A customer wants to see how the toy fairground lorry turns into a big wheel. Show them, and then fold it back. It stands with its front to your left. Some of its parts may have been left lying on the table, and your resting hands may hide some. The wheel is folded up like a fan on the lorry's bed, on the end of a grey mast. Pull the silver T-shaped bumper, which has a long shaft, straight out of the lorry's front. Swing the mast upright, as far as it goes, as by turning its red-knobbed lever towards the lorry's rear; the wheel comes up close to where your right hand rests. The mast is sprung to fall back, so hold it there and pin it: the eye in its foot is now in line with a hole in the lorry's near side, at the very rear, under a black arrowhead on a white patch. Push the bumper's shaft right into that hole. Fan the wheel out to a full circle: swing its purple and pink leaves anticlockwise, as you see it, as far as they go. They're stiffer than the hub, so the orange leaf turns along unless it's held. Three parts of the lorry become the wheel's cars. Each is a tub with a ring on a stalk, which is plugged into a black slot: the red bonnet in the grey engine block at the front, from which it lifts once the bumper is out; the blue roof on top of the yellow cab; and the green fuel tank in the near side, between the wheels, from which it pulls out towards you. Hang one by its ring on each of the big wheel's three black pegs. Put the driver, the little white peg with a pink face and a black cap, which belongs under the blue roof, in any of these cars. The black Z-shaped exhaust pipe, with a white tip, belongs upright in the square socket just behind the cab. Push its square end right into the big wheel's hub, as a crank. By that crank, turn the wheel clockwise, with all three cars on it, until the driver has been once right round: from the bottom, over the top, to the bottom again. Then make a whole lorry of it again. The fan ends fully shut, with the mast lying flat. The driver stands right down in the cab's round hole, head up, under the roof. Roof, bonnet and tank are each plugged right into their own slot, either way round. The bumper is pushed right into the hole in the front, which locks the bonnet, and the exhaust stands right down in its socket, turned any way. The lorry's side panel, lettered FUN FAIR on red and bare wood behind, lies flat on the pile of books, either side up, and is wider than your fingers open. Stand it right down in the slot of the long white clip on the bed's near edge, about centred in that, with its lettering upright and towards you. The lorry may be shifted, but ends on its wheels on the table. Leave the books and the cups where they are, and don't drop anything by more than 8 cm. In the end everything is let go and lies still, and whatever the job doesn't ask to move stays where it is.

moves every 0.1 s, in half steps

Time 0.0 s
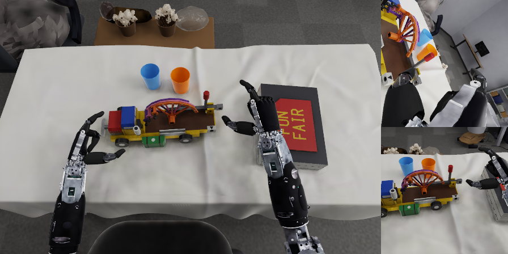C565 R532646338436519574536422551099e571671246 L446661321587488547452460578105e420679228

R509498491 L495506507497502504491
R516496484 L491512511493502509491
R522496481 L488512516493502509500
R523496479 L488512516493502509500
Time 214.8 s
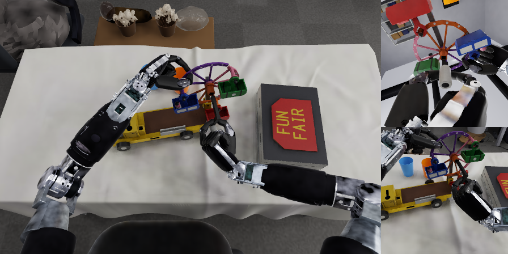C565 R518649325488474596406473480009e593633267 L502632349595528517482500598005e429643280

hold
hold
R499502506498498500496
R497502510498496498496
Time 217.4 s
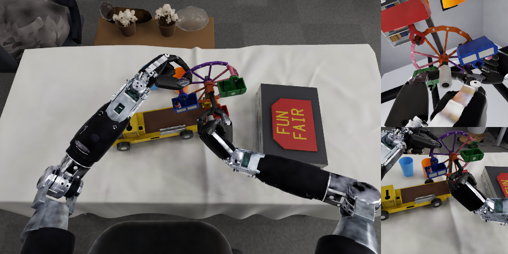C565 R516650333486476596406473479009e590636269 L501632350594528518481501598005e428643280

hold
R500500502500500500518 L502500498500500498529
R500500502500500500518 L502500498500500498529
R502500500500500500510 L498500500500500500516
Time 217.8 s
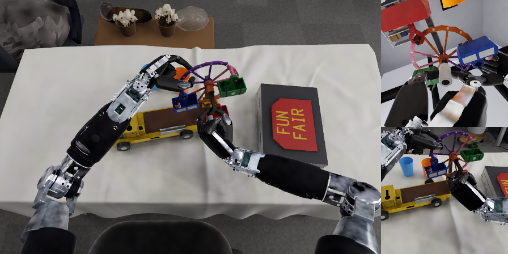C565 R516650333486475596406473479015e590636269 L502632349595527517482501598024e429643280

L496500503500500500505
hold
hold
hold
R503502490 L488496500
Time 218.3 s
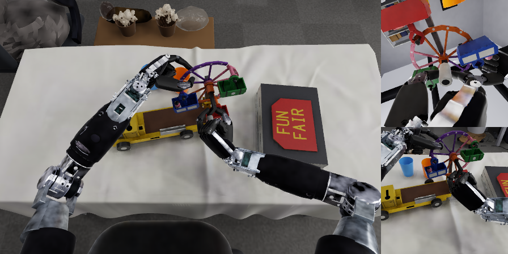C565 R516650333486475596406473479015e590636269 L501631349595527517482501598025e428643280

R503506477 L477492497
R504510471 L471492494
R505510477 L477496495
R503508479496500503516 L477498495502498498506
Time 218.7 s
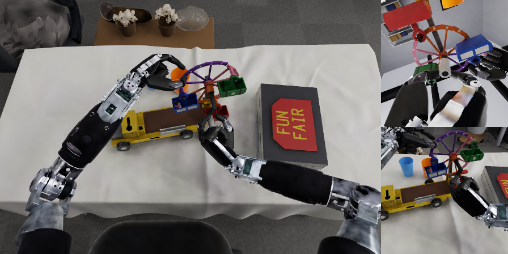C565 R517651328486475596406472479018e592637267 L497630348595527517482500598025e424643279

R503506477494498503516 L475500491504498497506
R505506475492498503510 L470502490503496496505
R505508477492500503500 L473502492503496496500
R505508477492500503500e510510483 L473502492503498496500
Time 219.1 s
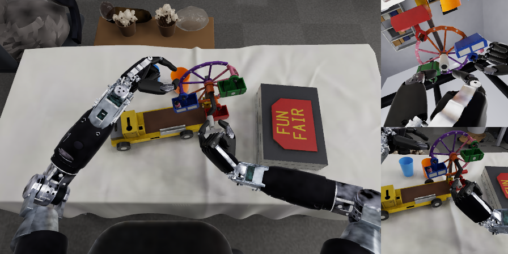C565 R518652323485480597407469480028e594637265 L491630347595523520480498598027e420645276

R504506483494498503500e508510485 L479502493
R502504488495498505518 L479504491502498498507
R502504488493498505518 L476504487506496497507
R502504488493498505510 L474506487505496495505
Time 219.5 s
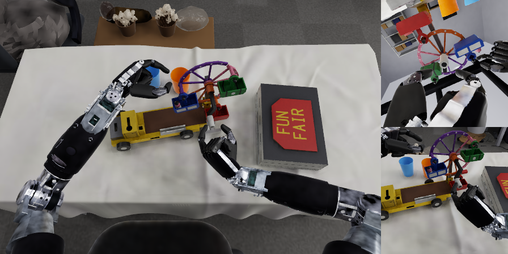C565 R518653320484484597408465480042e596638262 L487630344595521523478496597030e416647273

R502502488493498505500 L474506485503496496500e471504482
R500502488491498505500 L474506485503496496500e471502482
R502504488491498505500 L474506485506498497500
R502504488493498505500 L476508485506498497500
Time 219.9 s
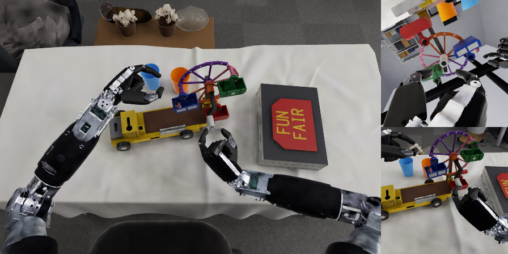C565 R518654318483490598410461481043e597638261 L481631342595517525476493597030e411648269

R503502490495500505500 L478506489
R499502496493500505500 L478506489504496497507
R498502502493498507500 L478504485506496497507
R498500502493496507500e501510492 L476508483506498497505
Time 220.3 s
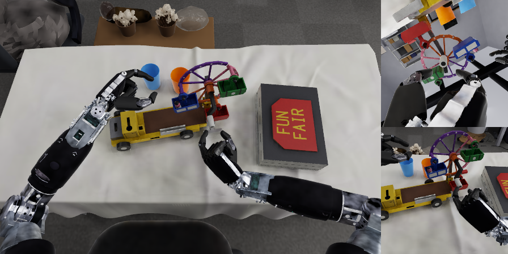C565 R518654317482494598412456481043e597638260 L477632339595514528473490596034e407650265

R501502504493498505500e501512492 L476508485506498497500
R499504504493498505500 L476508485506496497500
R496502503493498507500 L476506483506496497500
R499502504491498507500 L474508483504496497500
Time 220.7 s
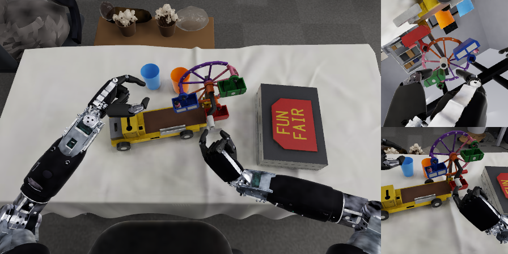C565 R518655318480499598414451482043e597639259 L472633336595511531471486595034e403652260

R498502502493498505500 L480508489504496497500
L480506487504498497506
L478506485506498497506
L476508483506496497505
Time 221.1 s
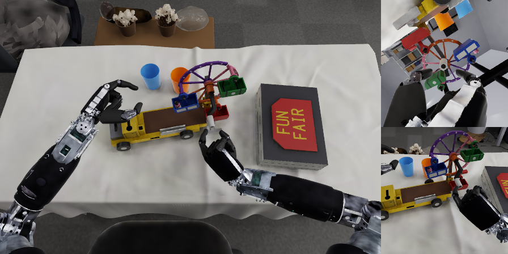C565 R517655318480501598415450483043e597639259 L468634333594507533469483593036e400653256

L478510483504496497500
L476508483504498499500
L476508483506498499500
L476508483506496497500
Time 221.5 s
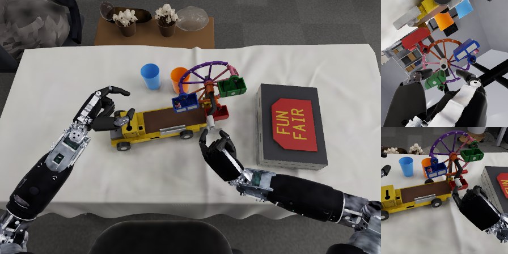C565 R518655318480501598415450483043e597639259 L463635329594504535466480592036e397654251

L482508486
L482506486504498499507
L478506485506498497507
L476508483504496497505e492510471
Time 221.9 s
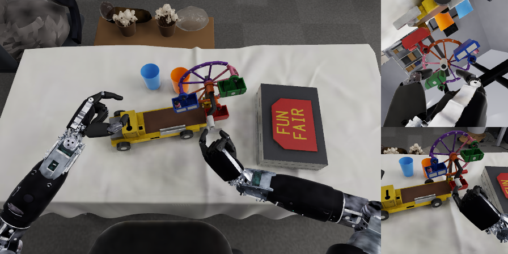C565 R518655318480501598415450483043e597639259 L458636326593502537464477591039e395654246

L478510483504496499500
L478510483506498497500
L478508483506498497500
Re499508494 L478508483504498499500
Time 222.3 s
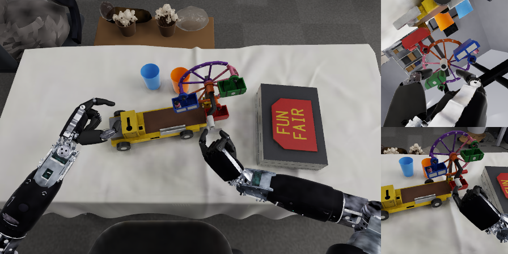C565 R518655318480501598415450483043e597639259 L454638323592499539462474589039e393655240

Re499508494 L480506487504498499500
L480508487504496499507
L479508483504496497507
L478508483504498497506
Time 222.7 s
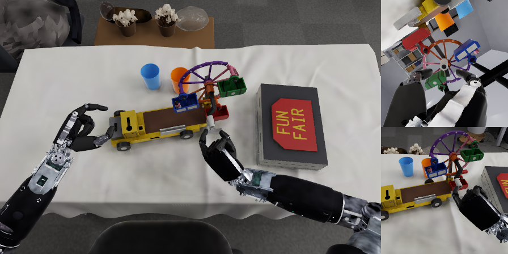C565 R518655318480501598415450483043e597640259 L450639320591496541460472587042e391655235

L476508483504498499505
L478508483504498499500
L478510483504498499500
L478510483504498499500
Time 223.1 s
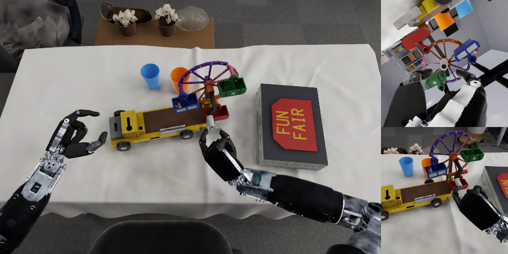C565 R518655318480501598415450483043e597640259 L445640316591494542458469586043e390654230

L482506486
L482506486502498500500
L478506483504498497500
L476510483504498499500
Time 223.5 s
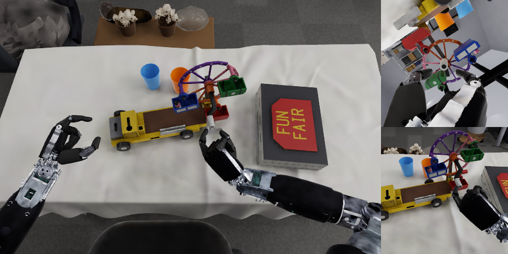C565 R518655318480501598415450483043e597640259 L441641313590492543457467584043e388653226

L478510483504498499500
L478508483
L478508483502498500500
L478508483504498499500
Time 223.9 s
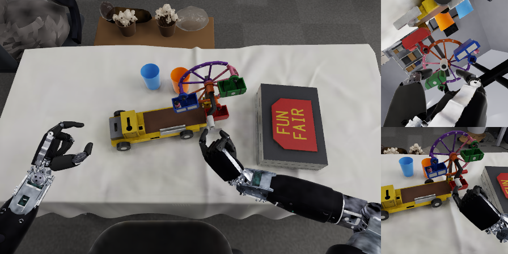C565 R518655318480501598415450483043e597640259 L436642310589490544456465583043e387652221

L482508486
L480508487502498500500
L478506485
L478508483502498500500
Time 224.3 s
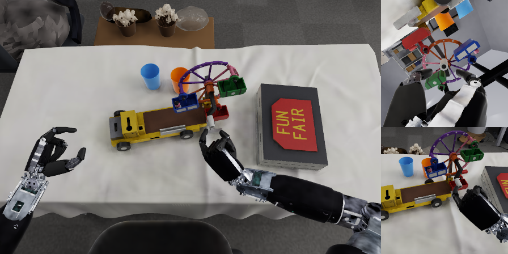C565 R518655318480501598415450483043e597640259 L432644307589488545454464581043e387651217

L478508483
L478508485502498500500
L480506487e504502481
L482506488502500500500
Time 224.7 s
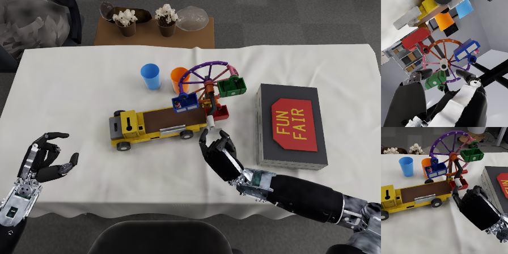C565 R518655318480501598415450483043e597640259 L427645304588487545454462580043e387650213

L483506490
L485506490502498500500
L491504493
L491504495
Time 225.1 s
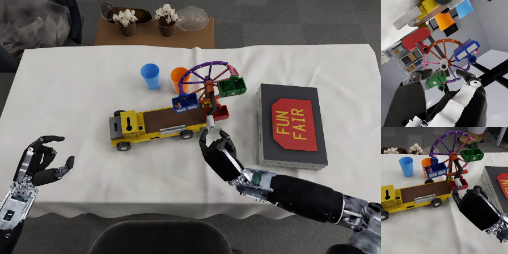C565 R518655318480501598415450483043e597640259 L425645303588487546453461579043e387650211

L489504493
L489504493
L489504493
L491504495
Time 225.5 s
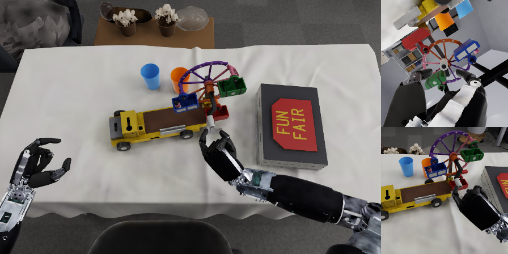C565 R518655318480501598415450483043e597640259 L423646301588486546453461579043e387649209

L491504495
L491502495
L491502495500498502500
L491504495
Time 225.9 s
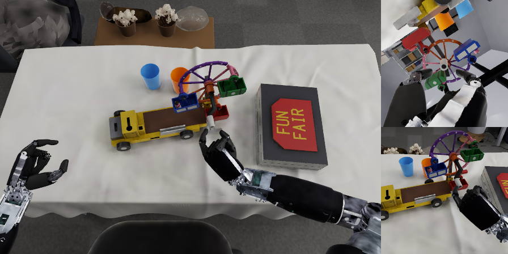C565 R518655318480501598415450483043e597640259 L421646300588487546452461579043e387649208

L491504495
L491502495
L491502495
L491504495
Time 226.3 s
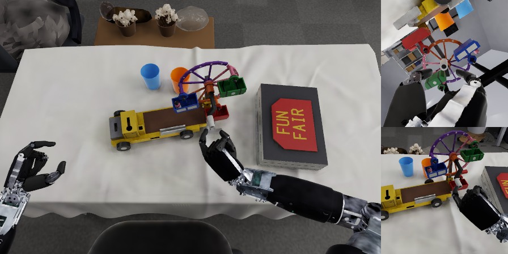C565 R518655318480501598415450483043e597640259 L419647300588487546452461579043e387648207

L491504495502500500500
L493502495
L498502498
hold
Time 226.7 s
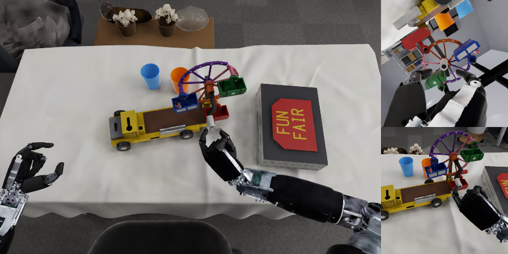C565 R518655318480501598415450483043e597640259 L418647299588486546452460578043e387648207

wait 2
R500504512
R497508523
R496506531
R494502531502500500500
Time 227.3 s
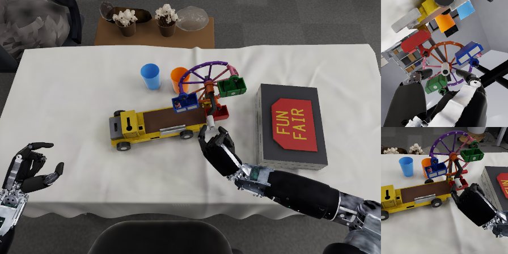C565 R517656322480501598415450483043e596641260 L418647299588486546452460578043e387648207

R494498531
R494498529
R496498519502502500460
R499500506500502500460
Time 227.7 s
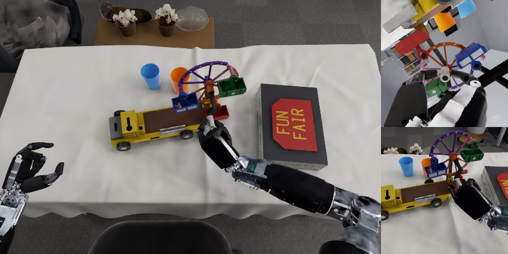C565 R516656327480500598415450483019e593642262 L418647299588486546452460578043e387648207

R502500502500500500478
R502500502500500500490
R502500502500500500490
R502500502500500500490
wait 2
R487490496
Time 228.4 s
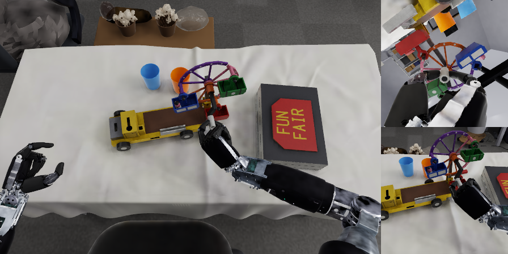C565 R516656327480501598415450483014e593642263 L418647299588486546452460578043e387648207

R473480492
R466468490
R468458490
R479454493
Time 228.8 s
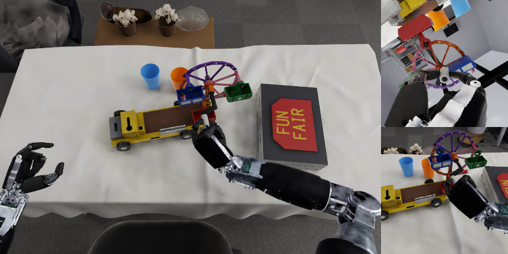C565 R511651325480502598415450484014e591641265 L418647299588486546452460578043e387648207

R485452496
R496452499
R504452499
R514456502
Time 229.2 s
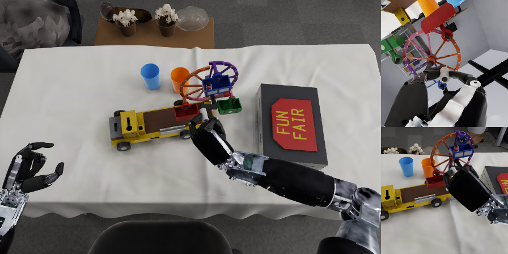C565 R511642325480501598415450483014e592637266 L418647299588486546452460578043e387648207

R521460503
R529468506
R535472507
R540482509
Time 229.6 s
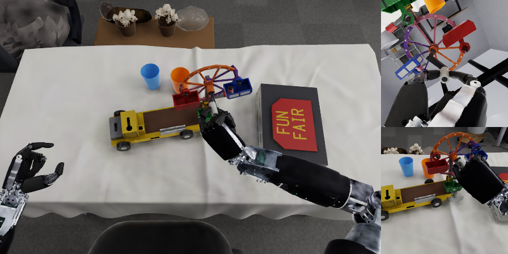C565 R517637326479501598415450483014e597633264 L418647299588486546452460578043e387648207

R542490509
R542500509
R542508509
R537518507
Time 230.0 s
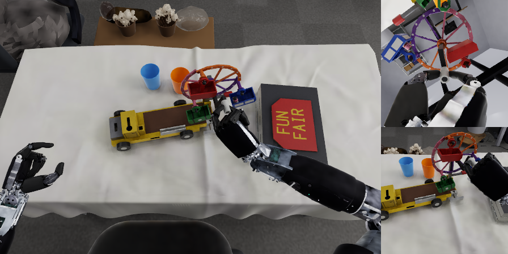C565 R524637328479500598415450482014e601632259 L418647299588486546452460578044e387648207

R533526508
R525536505e506518483
R519542504e502522486
R506542501
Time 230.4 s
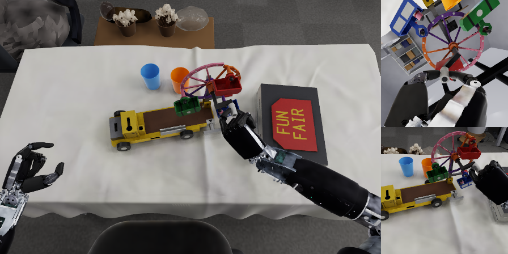C565 R529644329479500598415450482014e602634256 L418647299588486546452460578044e387648207

R500536500
R498532498
R498520498
R494514497
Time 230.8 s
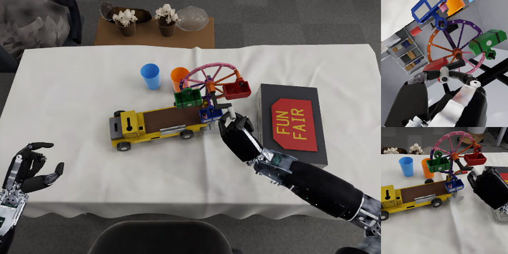C565 R529648329480500598415450482014e601636256 L418647299588486546452460578044e387648207

R492516497
R492518497
R494516497
R494514497
